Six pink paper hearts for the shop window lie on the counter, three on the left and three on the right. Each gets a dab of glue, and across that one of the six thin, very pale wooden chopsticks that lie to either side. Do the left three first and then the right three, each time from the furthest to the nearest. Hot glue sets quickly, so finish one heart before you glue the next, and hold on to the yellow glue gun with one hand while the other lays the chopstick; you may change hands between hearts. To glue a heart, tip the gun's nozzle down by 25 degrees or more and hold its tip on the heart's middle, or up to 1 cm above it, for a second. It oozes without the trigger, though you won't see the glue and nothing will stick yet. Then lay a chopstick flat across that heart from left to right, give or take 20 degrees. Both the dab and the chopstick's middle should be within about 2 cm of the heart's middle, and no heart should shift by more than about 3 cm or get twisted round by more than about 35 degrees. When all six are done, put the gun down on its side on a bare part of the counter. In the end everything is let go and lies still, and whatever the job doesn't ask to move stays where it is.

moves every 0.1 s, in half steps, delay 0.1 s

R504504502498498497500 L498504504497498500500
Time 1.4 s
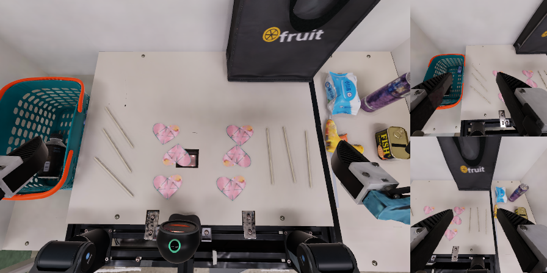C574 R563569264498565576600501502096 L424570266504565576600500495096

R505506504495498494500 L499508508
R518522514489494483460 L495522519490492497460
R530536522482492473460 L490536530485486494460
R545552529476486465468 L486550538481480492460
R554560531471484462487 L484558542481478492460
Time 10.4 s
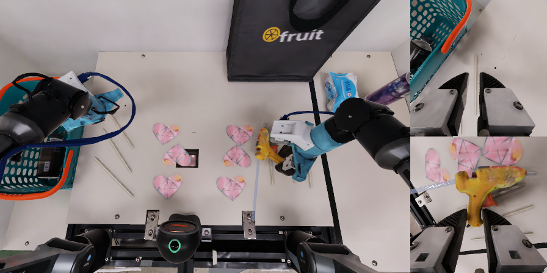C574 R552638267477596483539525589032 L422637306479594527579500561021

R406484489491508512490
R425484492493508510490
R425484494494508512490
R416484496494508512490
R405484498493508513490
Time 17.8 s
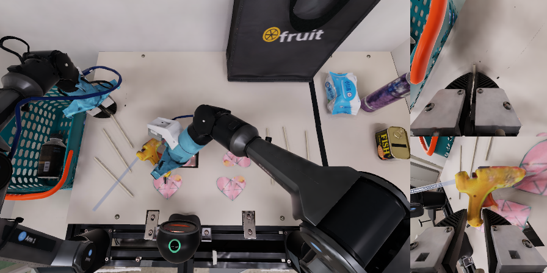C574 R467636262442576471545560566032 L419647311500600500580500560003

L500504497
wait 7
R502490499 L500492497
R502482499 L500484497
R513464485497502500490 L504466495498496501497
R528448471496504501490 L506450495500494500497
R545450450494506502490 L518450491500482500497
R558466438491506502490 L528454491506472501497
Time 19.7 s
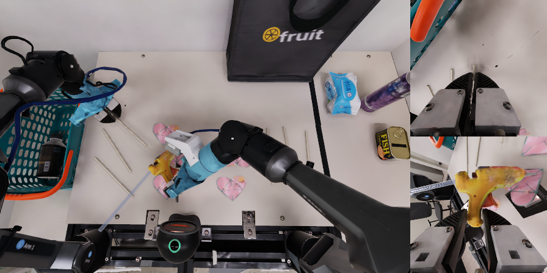C574 R478628250439573469548565559032 L428643303501600496560503580003

R503490498 L565476476507448500497
R502492499 L565476476507448500497
R502494499 L565476476507448500497
R502494499 L566478474507448500497
R503494500 L563482474507448500497
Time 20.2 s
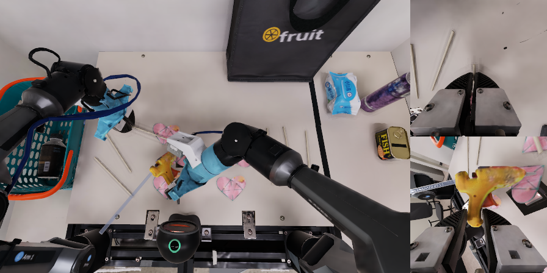C574 R478628249439573469548565559032 L442642297500600496529503596003

R501496502 L562488475506448498497
L548496483506458498497
L537504489506466498497
L523506497507480500497
L512506503507490500497
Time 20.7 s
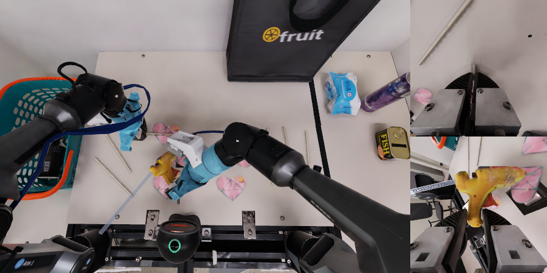C574 R478627249438573470548565559032 L451645292500600497502503600003

L508502507504496499497
L505498506
L504494505
L504494505
L502494503
L502494503
L502486503503498500515
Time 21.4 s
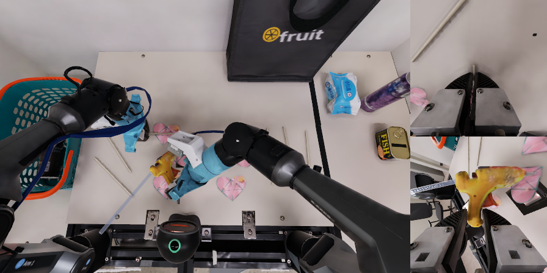C574 R478627249438573470548565559032 L451646293501600499500501600005

L502478503503500500515
L500462503503504500511
L495448504503506500500
L483452501504520502500
L469462499505532504500
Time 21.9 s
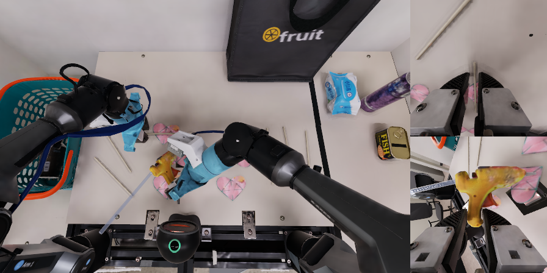C574 R478627249438573470548565559032 L451643292501600499502501600017

L452474497505544506500
L438482495505548509500
R499500498 L433488491505552509500
R499498498 L433490491506552508500
R489492499492508503490 L434488496506554508500
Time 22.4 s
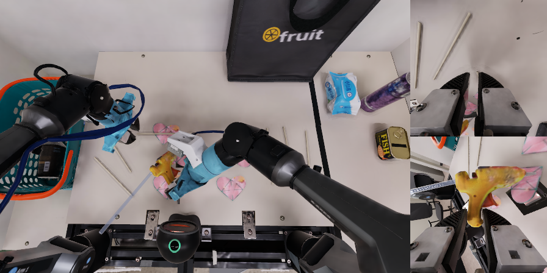C574 R478627249438573470548565559032 L441641290498600499533501594017

R480486497488516507490 L434488500508554507500
R469476499480526510490 L437488500508552507500
R466476498476530511490 L442488499508548507500
R470480500479526509490 L456488501508538507500
R474484502482522506490 L461488502506532505500
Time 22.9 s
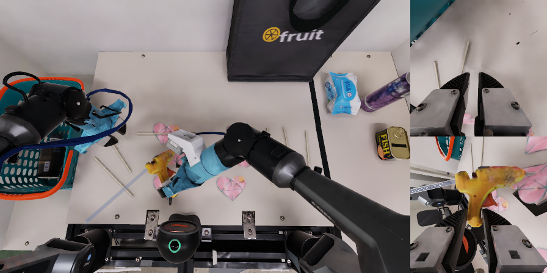C574 R473623249430565471551574544032 L430641289496600502561501579017

R480488503486520505490 L467488503506528505500
R484492502488516504490 L471488502506526505500
R486492501490514503490 L472488504506524505500
R487494500491512502490 L475486504505520504500
R490496500493510500490 L475486504505520504500
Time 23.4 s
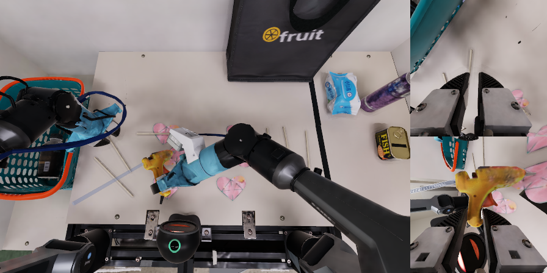C574 R470621250425561473552579533032 L425641288495600504573501569017

R492498499494508502490 L477486503506520505500
R494498499496506501490 L478488501506518505500
R496500498 L482488503505512504500
L488488504506508501500
L491488505506506501500
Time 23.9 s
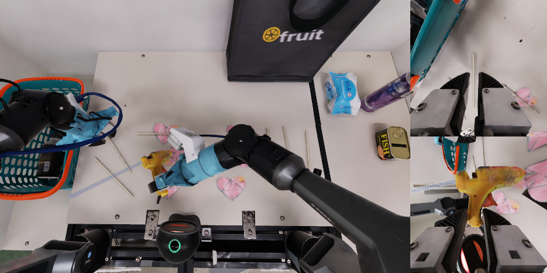C574 R470620250424559474552580529032 L422641288495600505578501562017

L494488505506504501500
L496488505
L496488505
L496490505
L497494502
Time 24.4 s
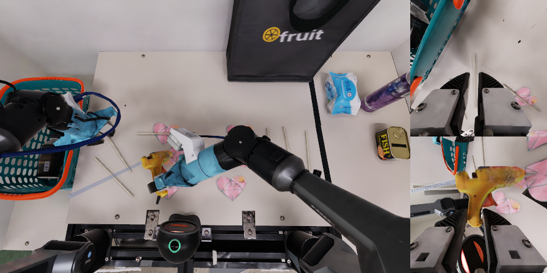C574 R469620250424559475553580528032 L422640288495600506579500561017

hold
hold
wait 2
R500504500 L495508504497500500500
R500510500 L493514508496500498500
R500522500 L488526514491500495500
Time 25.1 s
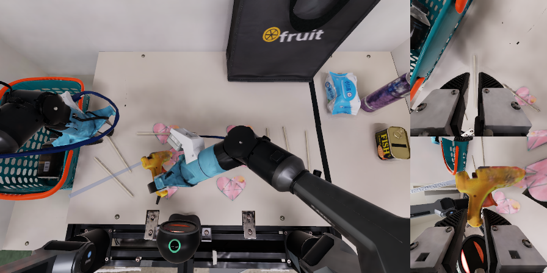C574 R469621250424559475553580528032 L421640288495600506579500561017

R500530500 L484536522487500490500
R498534501 L489538521487500490500
R500536500 L495536514488500491500
R500530500 L501526504494500495500
R500524500 L504520502
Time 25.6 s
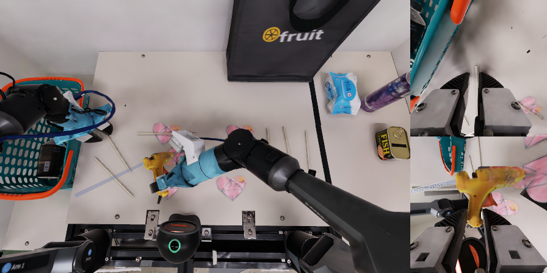C574 R469625250423559475553580528032 L418646291499600500580501560017

R500518500 L504512505
R500514500 L504510502
R500510497 L504510499
R500510497 L506508498
R502510499 L506508498
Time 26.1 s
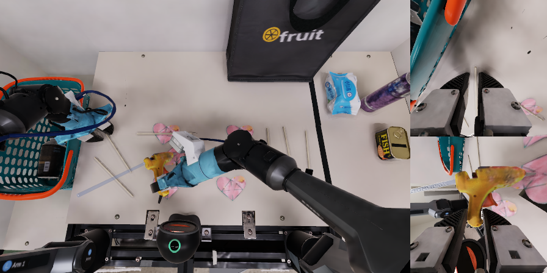C574 R469626250423559475553580528032 L418647292499600501580500560017

R502510499 L504508499
R502508499 L504506499496498498482
R502506499 L504504499496498498482
L502494496497500500494
L499484496
L499480496
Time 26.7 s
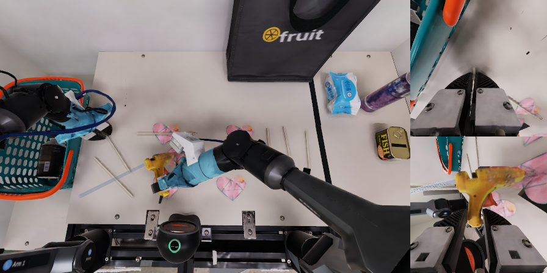C574 R469627250424559475553580529032 L418647292500600500579500561003

L500474497
L500476500
L500472503
L500468503
L500464503
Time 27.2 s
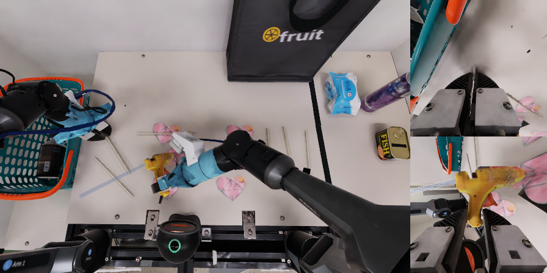C574 R469627250424560475553580529032 L418645291500600498579501561003

L500468503
L500474503
L500478503
L500480503
L501480504
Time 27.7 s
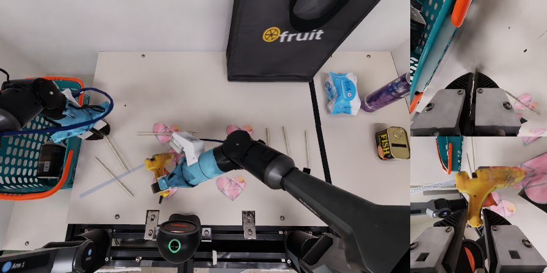C574 R469627250424560475553580529032 L418643291500600498579501561003

L500486503
L500492503
hold
hold
hold
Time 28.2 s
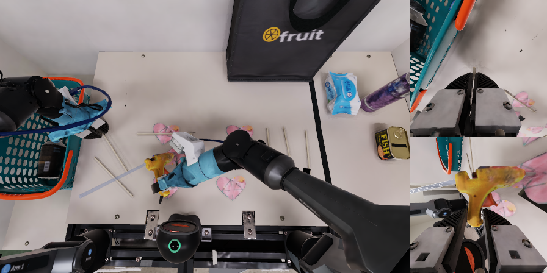C574 R469627250424560475553580529032 L418641292500600500579500561003

hold
R500490500 L508498497500494500497
R500480500 L515498493497488500497
R513464497496508501490 L539496485497474500497
R529446498496514501490 L557496476496464501497
R555450496493522500490 L570498469496456501497
R576466494489530499490 L572504462493454500497
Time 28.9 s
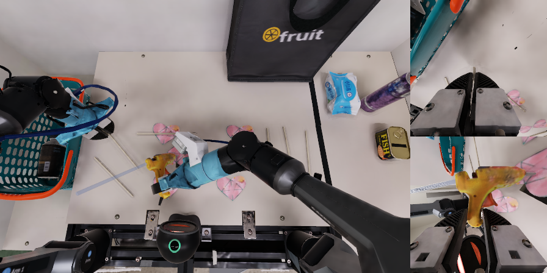C574 R473621249421558478554581522032 L427639290500600500568500573003

R563484497490524497490 L553506467493464500497
R566490497490524497490 L550506469494464502497
R572488498489526499490 L554506469494464502497
R569488498492524499490 L550508469494466502497
R573490497489526499490 L557508466493462500497
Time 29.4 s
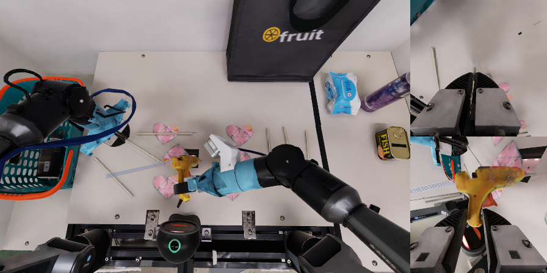C574 R487618248419557488557582504032 L439639286500600497548502588003

R579492497489528499490 L565508463491456502497
R557494499492522499490 L547506469494466502497
R540498500495514496490 L553508467491464502497
R531498501496512498490 L562510465491460502497
R524498502498508497490 L549508472494468502497
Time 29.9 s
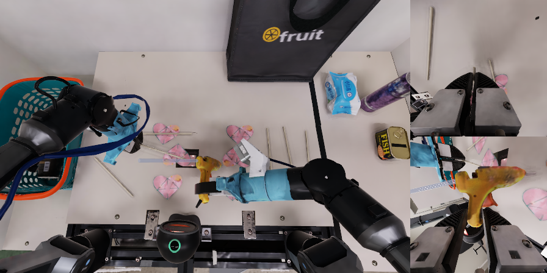C574 R498616248418556497557582491032 L451639280500600495526505597003

R514500499 L546518475494468502497
R507500500 L546526477494466502497
R506500501 L537534482494472502497
R506500501 L527538489496478501497
R506500501 L512536496496488501497
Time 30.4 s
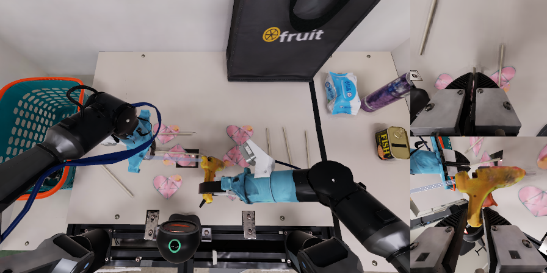C574 R499616248418557498557582490032 L460642277501600493506507600003

R506500501 L504534495496494501497
R503500500 L500528493
L497524492
L497520492
L497518492
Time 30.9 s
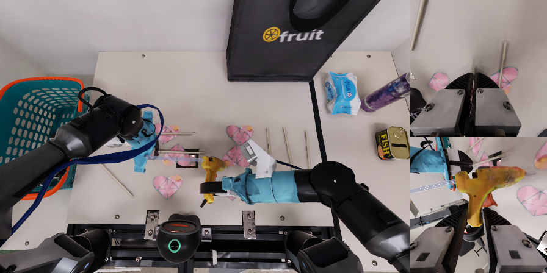C574 R500616248418557498557581490032 L461644277501600493505507600003

L497516492
L497516492
L497504492498498501515
L498492497498498501515
L493472498500502500511
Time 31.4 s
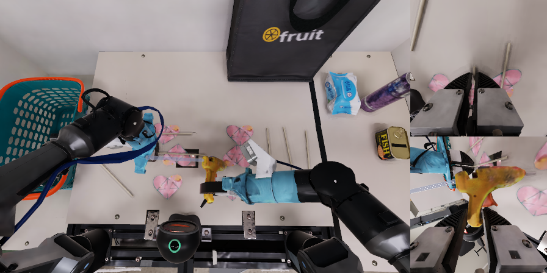C574 R500616248418557498557581490032 L460645276500600491504509600015

L488458497501506502500
R494498502498502501490 L465458491504518502500
R487496503496504501490 L444468490508530504500
R466492508486510501490 L422482484509540505500
R445486517478516501490 L409492479508544507500
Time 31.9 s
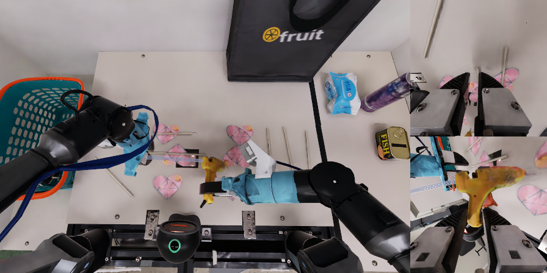C574 R499616247418558497558581487032 L454640274499600493515507599017

R444486523480516500490 L425494487508536507500
R434484528476520501490 L428494492509536505500
R424486528473522501490 L424494493511538504500
R427488526473522501490 L431494492511536504500
R424488528473524501490 L427494490509538505500
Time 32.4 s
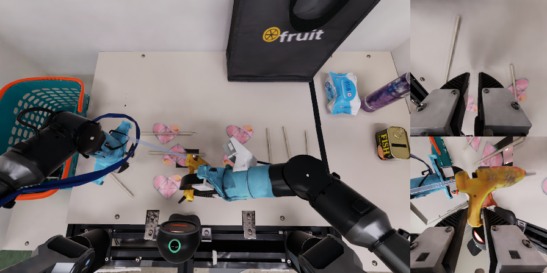C574 R486614250418558495556576467032 L438640269496600497539504592017

R418488531470526500490 L421494490509540505500
R428490528473522501490 L431494492509536505500
R425492527470524500490 L437494493509534505500
R418494528467524500490 L440494494509534505500
R430496526473522501490 L452494497508528504500
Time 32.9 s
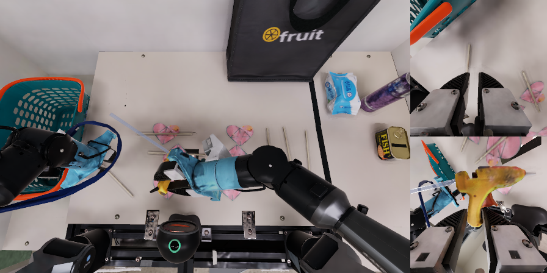C574 R471613254418558495551567445032 L425640266494600502558502582017

R434496526476522501490 L467494500508522504500
R438498525476520501490 L480494503505514504500
R440498524477518500490 L485494504505508504500
R452498519481516502490 L486494505505506504500
R458498517486514501490 L489494506505506504500
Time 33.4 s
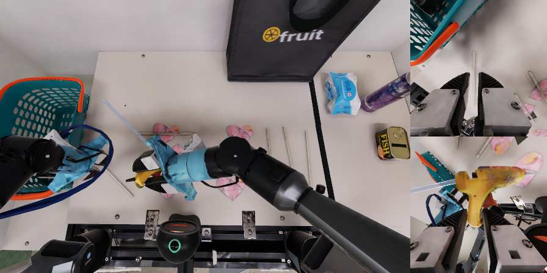C574 R460613257418557495544556429032 L422640265494600504564501576017

R465500517487512500490 L491494505504504502500
R468500517487512500490 L494494505
R473500514490510500490 L494494505
R475502514493510500490 L494494505
R475502514493508500490 L495496504
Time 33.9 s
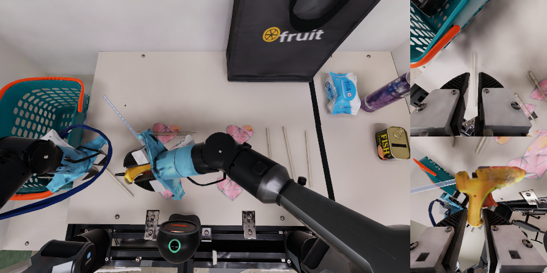C574 R455613259418557495539549422032 L421640265494600505565501576017

R481502512496506501490 L497496502
R483500511496506501490
R482500509496506501490
R483498508496506501490
R486498508
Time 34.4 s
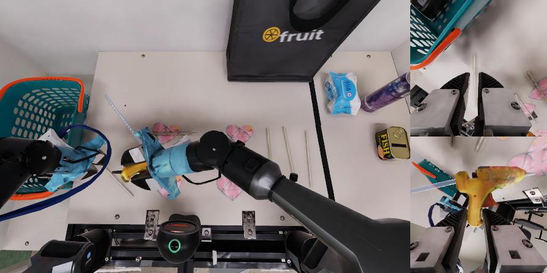C574 R453614260418557494537546420032 L420639265493600506566500575017

R489498509
R490498507
R490498507
R490498507
R492498506
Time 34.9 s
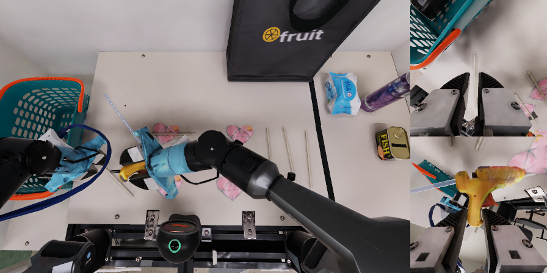C574 R452614260418557495536546419032 L420639265493600506566500575017

R495500504
hold
hold
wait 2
R500504500 L495508504
R500510500 L492514506498500497500
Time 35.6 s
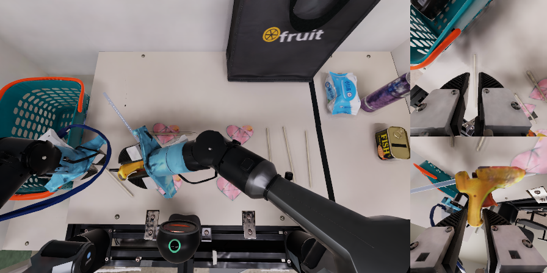C574 R452614261418557496536546419032 L420639265493600506566500575017

R500520500 L484528512491500492500
R502530499 L482540516487500487500
R505536496 L489540516489500486500
R504536495 L495534516494500489500
R504528495 L501524512497500492500
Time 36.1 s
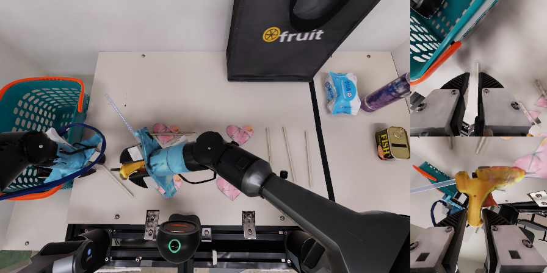C574 R451618261417556496535547419032 L416645267498600499566502575017

R504522495 L503518510
R505514496 L505512509
R506510495 L505510506
R506510495 L505510506
R506508495 L505508506
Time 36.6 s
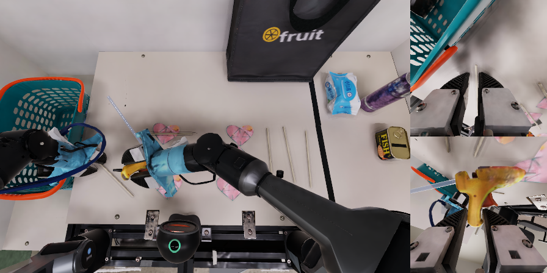C574 R451620261417556496535547419032 L416647267499600499567501574017

R505508494 L506508508
R505508496 L505510506
R505506496 L505506506500498497483
R503502498 L505504506500498497483
L503494500499498498494
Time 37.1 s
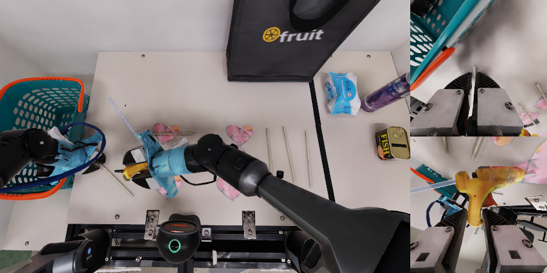C574 R452621261418557496536546419032 L416647268500600500566500575003

L503486500
L503480500
L503478500
L503480498
L503480498
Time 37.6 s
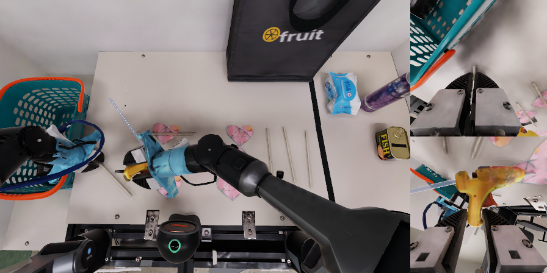C574 R452621261418557496536546419032 L416645269500600500566500575003

L503478498
L503474498
L503480498
L503486498
L503490498
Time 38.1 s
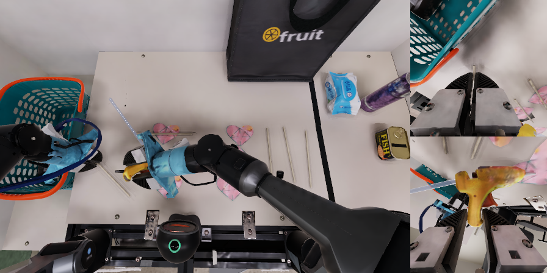C574 R452621261418557496536546419032 L416642269500600500566500575003

L502490499
L502492499
L502494499
L502496499
hold
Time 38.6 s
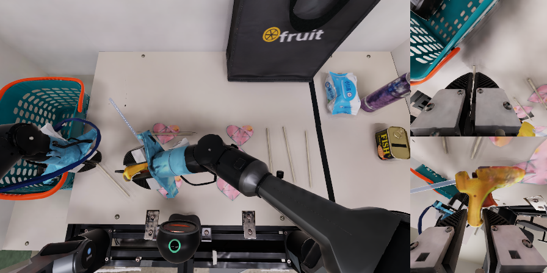C574 R452621261418557496536546419032 L416641268500600499566500575003

hold
hold
hold
R500490500
R500478500
R506462508505496494490
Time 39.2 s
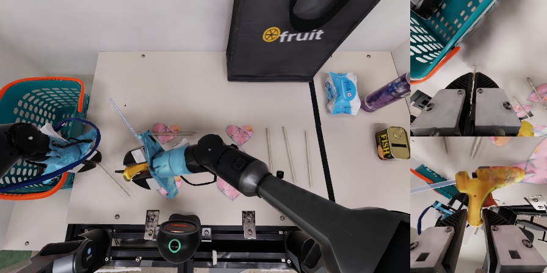C574 R452621260418557496536545418032 L417641268501600499566500575003

R513448517510490487490
R527462535515484476490 L512500496498496501497
R543486550518482468490 L525498491498490501497
R553510555519482465490 L550496479497478502497
R554528554519482465490 L567498469494472502497
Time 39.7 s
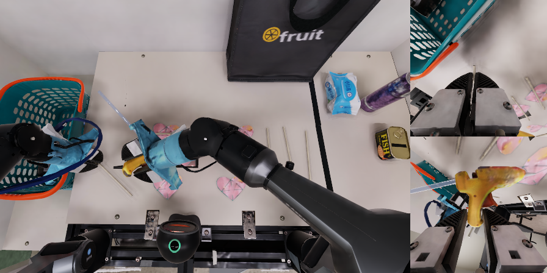C574 R457613265427568491551546427032 L420640268501600500562500578003

R547532547515486471490 L565502463493470500497
R543530546514486472490 L564504458492470503497
R543526546515486473490 L571506458492468503497
R545526549515486473490 L577506456492466503497
R533520540511492481490 L550506467492476503497
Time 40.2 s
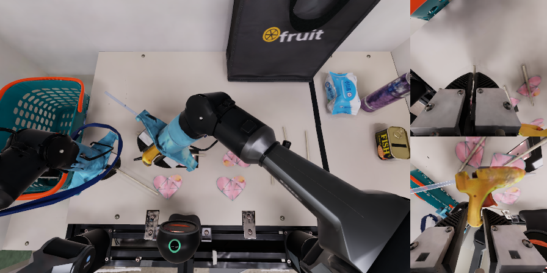C574 R466619271444582489569539439032 L436639262500600497544502590003

R534522542511492481490 L549508465492476503497
R540526545514490479490 L559510462492474503497
R548528549516486475490 L572512460492468503497
R558534556518484471490 L566520462491468505497
R566538560521480469490 L556526467491470505497
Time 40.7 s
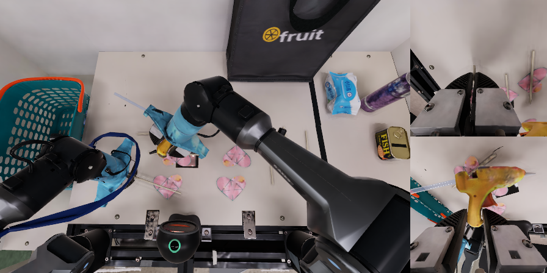C574 R474623278457590490579532448032 L449640256500600494528506596003

R556532553518484474490 L540524477494478502497
R559532553518484474490 L524524489498486501497
R564534557516482472490 L513526497498494501497
R559532553518484474490 L505528496
R565534556518484474490 L500526493
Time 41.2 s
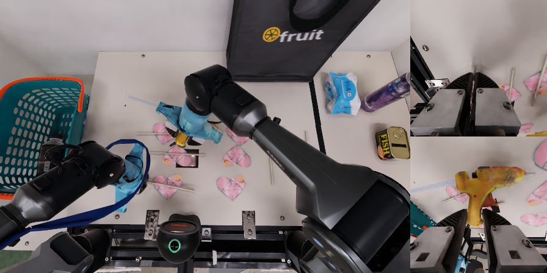C574 R485630286475597495590521461032 L455643255500600493518507598003

R569534558518482471490 L498524491
R565532556516484472490 L498520491
R565532551516484472490 L498518491
R562532551518484474490 L498516491
R546524540514488482490 L497514490
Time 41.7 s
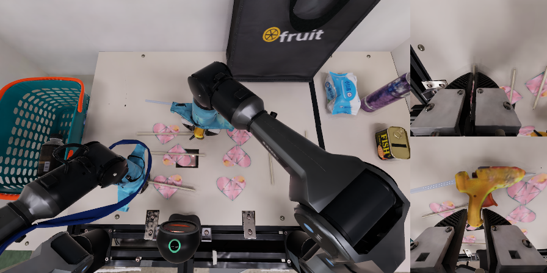C574 R497635293492600502596508473032 L455644255500600493518507598003

R532518528509492488490 L497514490
R517514519505496494490 L497514490
R509510518505498496490 L498510494
R508508517505498496490 L498492497498500501515
R508508517505498496490 L499476498500500500515
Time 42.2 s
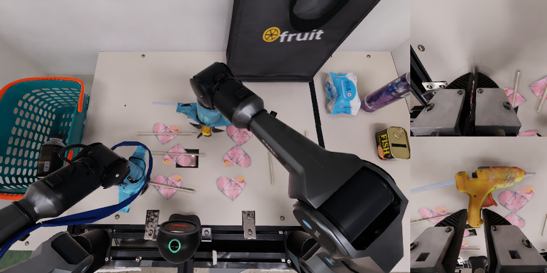C574 R501637295497600503597504476032 L454645253499600491518509598011

R508508517505498496490 L500450500500502500511
R505506514 L504424505503506500500
R501502512 L509432515507518502500
R499500508 L513450523511528504500
R498498504 L514472532515540506533
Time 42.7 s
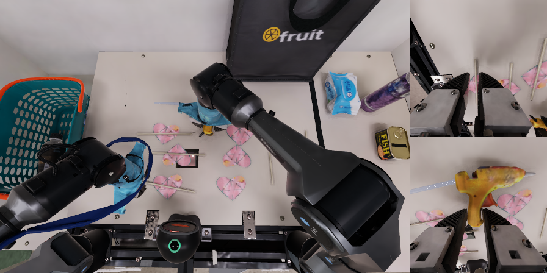C574 R502638296498600504597503477032 L457636255498600493523507597017

R497498502 L518482539516546508532
L520488543516550508519
L523492546519550508500
L528492549519552508500
L529492551519550505500
